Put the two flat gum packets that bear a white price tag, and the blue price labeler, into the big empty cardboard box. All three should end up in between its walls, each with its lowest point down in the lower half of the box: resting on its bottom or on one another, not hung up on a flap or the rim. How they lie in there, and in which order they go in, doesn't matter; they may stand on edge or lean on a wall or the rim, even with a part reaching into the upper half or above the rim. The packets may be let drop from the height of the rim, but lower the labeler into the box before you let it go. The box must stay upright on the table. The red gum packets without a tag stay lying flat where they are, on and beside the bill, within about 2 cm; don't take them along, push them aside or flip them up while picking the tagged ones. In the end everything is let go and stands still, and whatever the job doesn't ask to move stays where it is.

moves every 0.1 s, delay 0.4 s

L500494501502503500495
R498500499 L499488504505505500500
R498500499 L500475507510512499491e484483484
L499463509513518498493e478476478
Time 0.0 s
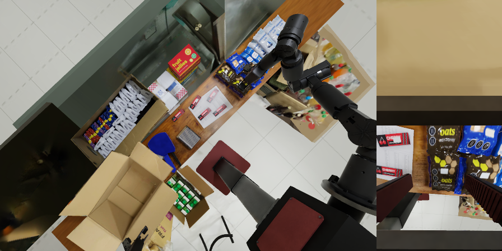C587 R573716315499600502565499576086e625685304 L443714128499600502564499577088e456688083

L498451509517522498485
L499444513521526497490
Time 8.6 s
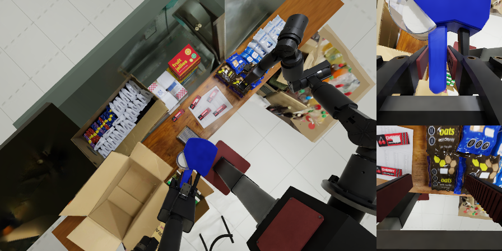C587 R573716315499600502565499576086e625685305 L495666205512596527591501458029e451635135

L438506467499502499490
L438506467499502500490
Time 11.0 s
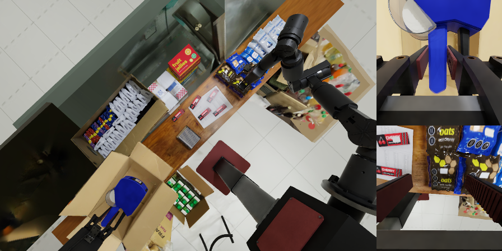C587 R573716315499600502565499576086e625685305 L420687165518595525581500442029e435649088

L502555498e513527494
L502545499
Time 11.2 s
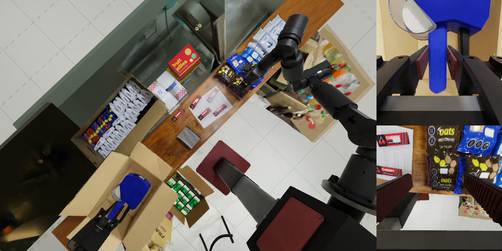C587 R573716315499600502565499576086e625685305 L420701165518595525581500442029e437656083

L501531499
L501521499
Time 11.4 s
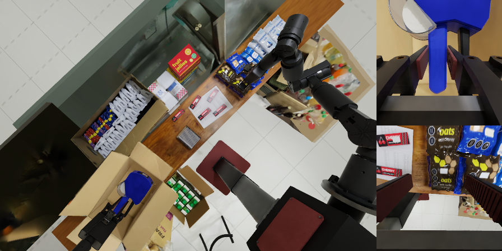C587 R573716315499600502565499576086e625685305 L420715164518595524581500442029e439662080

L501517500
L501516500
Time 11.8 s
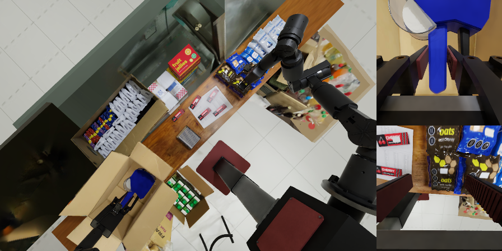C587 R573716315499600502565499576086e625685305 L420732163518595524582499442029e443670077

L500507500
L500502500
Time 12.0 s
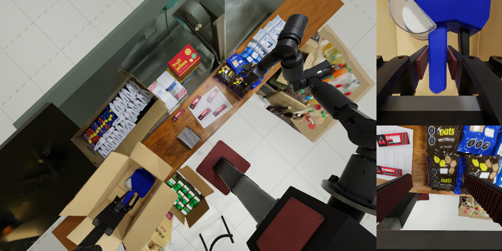C587 R573716315499600502565499576086e625685305 L420735164518595524582499442029e444671077

hold
hold
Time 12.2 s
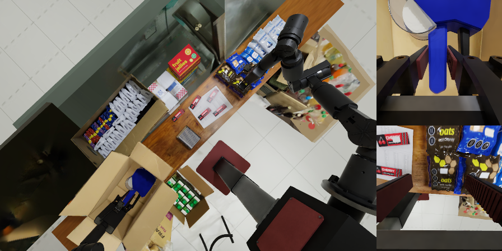C587 R573716315499600502565499576086e625685305 L420738163518595524582499442029e444672077

L500500500500501500515
L500500500500501500514
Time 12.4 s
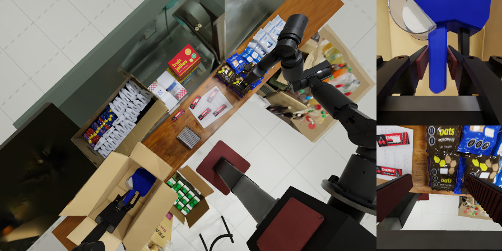C587 R573716315499600502565499576086e625685305 L420739163518595524582499442029e445672076

L501500501500500500513
L501500500500500500506
hold
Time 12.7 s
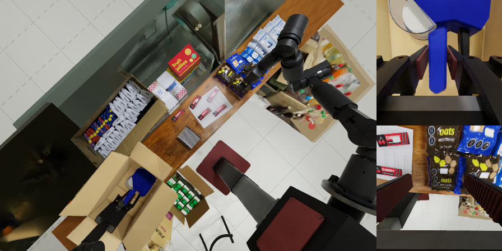C587 R573716315499600502565499576086e625685305 L420739163518595524581499442029e445672076

hold
hold
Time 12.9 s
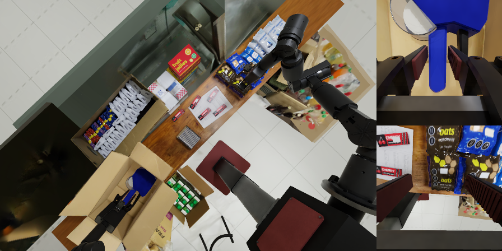C587 R573716315499600502565499576086e625685305 L420739164518595524581499442038e445672077

L499494498
L497487497
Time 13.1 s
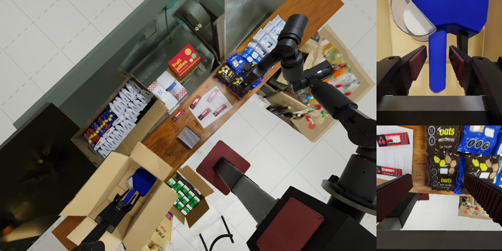C587 R573716315499600502565499576086e625685305 L420739164518595524581499442040e445672077

L495474493
L493463490
L489452486
L488444483
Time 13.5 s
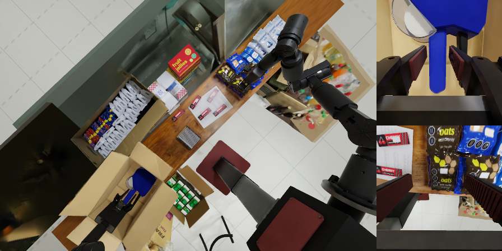C587 R573716315499600502565499576086e625685305 L420738164519595525581499442040e444672077

L486438481
L485435480
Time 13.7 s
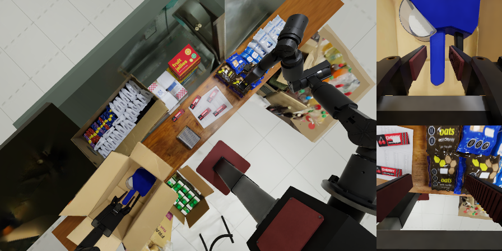C587 R573716315499600502565499576086e625685305 L419732162519595524581499441040e443669076

L485434480501500500520
L486433480502501499520
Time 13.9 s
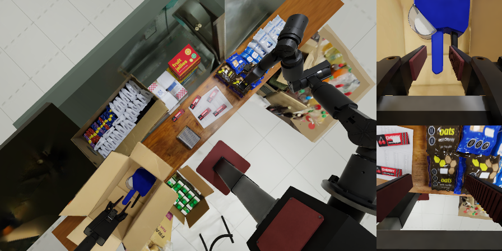C587 R573716315499600502565499576086e625685305 L417721159519595524581499441040e441665076

L488442483503501499533
L489450487503501499523
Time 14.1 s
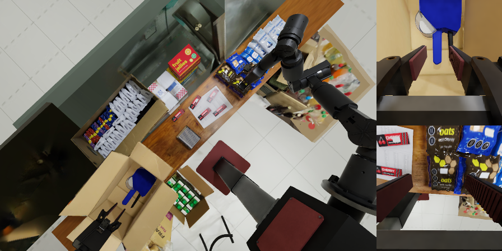C587 R573716315499600502565499576086e625685305 L414708155519595524581499441040e438659076

L493466491502501499521e496483510
L496479495502500499510
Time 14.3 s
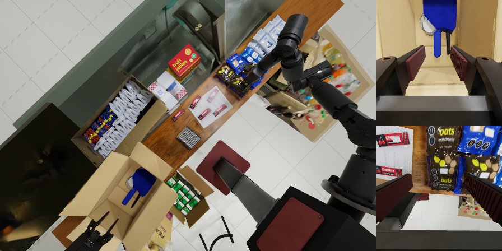C587 R573716315499600502565499576086e625685305 L412695151519595525581499441051e435652077

L498490498501500500506
L499497500
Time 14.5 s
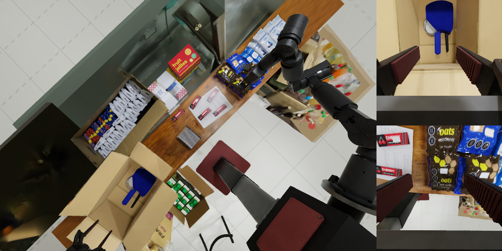C587 R573716315499600502565499576086e625685305 L409683147521594526580499440069e434646078

hold
hold
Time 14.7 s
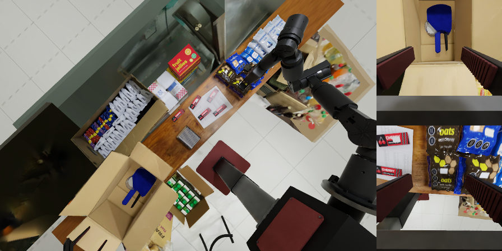C587 R573716315499600502565499576086e625685305 L408677145521594528580500440081e433642079

hold
R497500499500496500500
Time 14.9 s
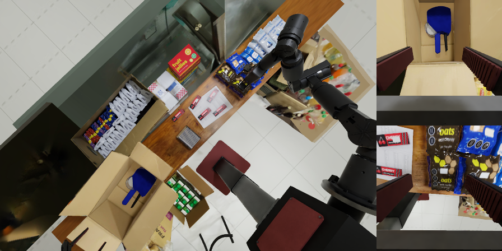C587 R573716315499600502565499576086e625685305 L408675145522594528580500439082e433642080

R494501498500493500500
R488501496500486500492
R482501495500478499492e503483515
R476501493500472499486e501477518
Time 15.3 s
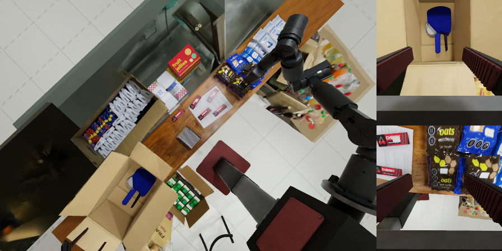C587 R573716315499600502565499576086e625685305 L407675145522594528580500439082e433641080

R474501493500466499492
R472502493500465499488
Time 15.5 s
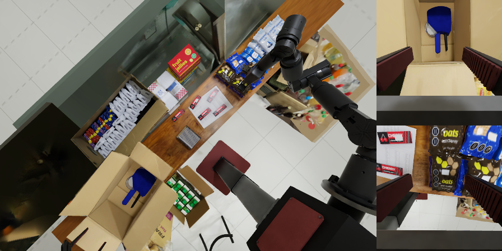C587 R572716314499600502559499581085e625684305 L407675145522594528580500439082e433641080

R471502492500466499492
R472503492500467500487
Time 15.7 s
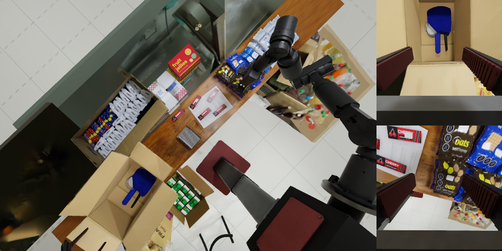C587 R567717313499600502542499591077e625681308 L407675145522594528580500439082e433641080

R472503493500466500492
R476506493501467499488
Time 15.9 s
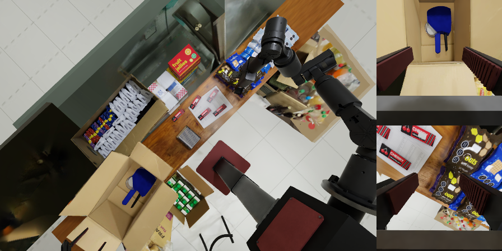C587 R561717311499600501516499599069e623676311 L407675145522594528580500439082e433641080

R478509494501468499493
R480514494500473499492
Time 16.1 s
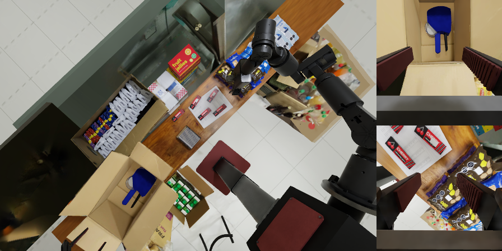C587 R555718310499600501490499599061e620673312 L407675145522594528580500439082e433641080

R481517494500478499500
R482528494500480500500
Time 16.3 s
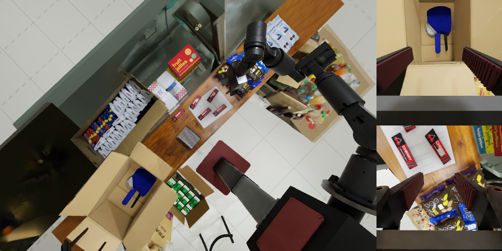C587 R549719308499600501463499593053e617669312 L407675145522594528580500439082e433641080

R483538495500482500500
R491531497500489499500
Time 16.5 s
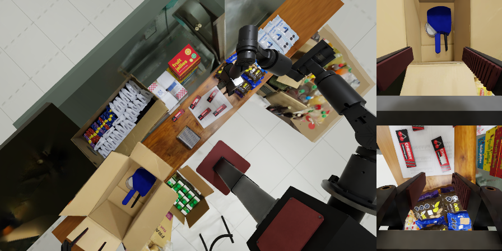C587 R545721307500600501442499582047e615667312 L407675145522594528580500439082e433641080

R497520498500494499500
R498509499500497500500
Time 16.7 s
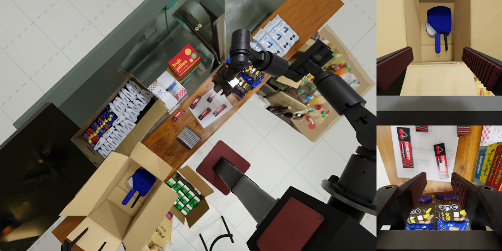C587 R541725306500600501429499571044e613667311 L407675145522594528580500439082e433641080

R500503500
hold
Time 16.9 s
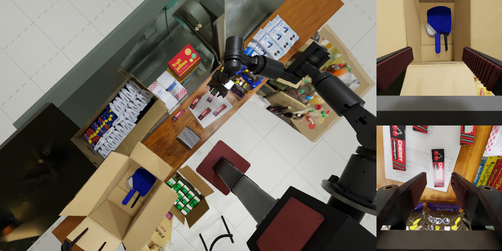C587 R538733305500600501421500561044e612668310 L407675145522594528580500439082e433641080

hold
hold
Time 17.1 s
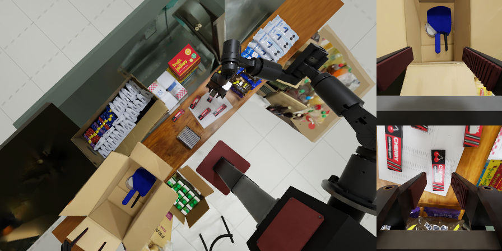C587 R537736305500600501419500558044e612669309 L407675145522594528580500439082e433641080

hold
R500505498
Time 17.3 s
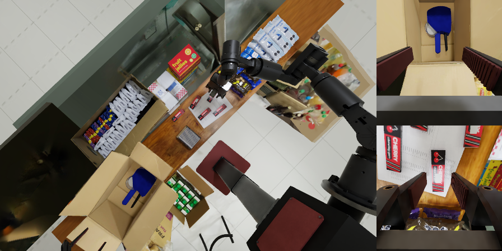C587 R537737305500600501419500558044e612669309 L407675145522594528580500439082e433641080

R499509497
R500512498
R500513499
R500512499
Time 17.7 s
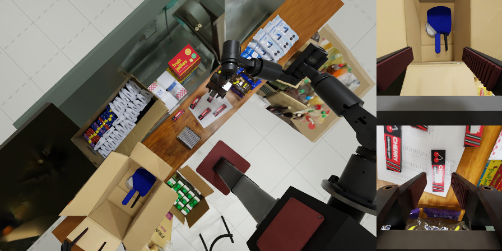C587 R537737305500600501419500558044e612670309 L407675145522594528580500439082e433641080

R500510499
R500505500
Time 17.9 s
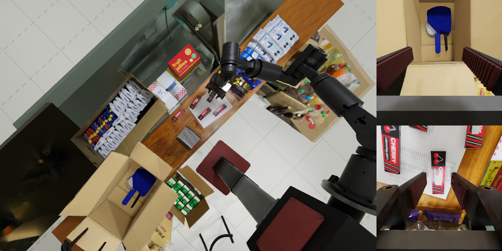C587 R536739304500600501419499558044e613670309 L407675145522594528580500439082e433641080

R501502500
hold
